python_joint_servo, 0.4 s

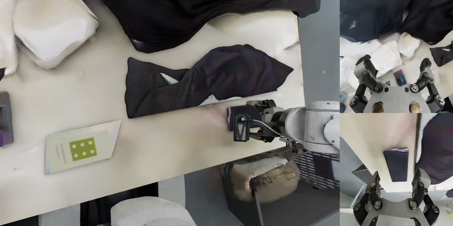R joints -32 -16 -2 -117 -51 -33 58, 245 -307 64, -2 0 -100, 100 1 -2, 92. L joints 110 -79 -122 -133 51 -29 -60, 358 343 270, 79 -23 -57, -27 -96 0, 120. Camera 306 189 705, -6 -35 -93, 2 -94 35
right.servo_j([-0.551, -0.287, -0.033, -2.038, -0.895, -0.570, 1.005])
right.gripper.move(0.092)
left.servo_j([1.913, -1.380, -2.121, -2.328, 0.887, -0.502, -1.042])
left.gripper.move(0.120)

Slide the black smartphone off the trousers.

right.servo_j([-0.561, -0.247, -0.047, -1.989, -1.017, -0.647, 0.881])
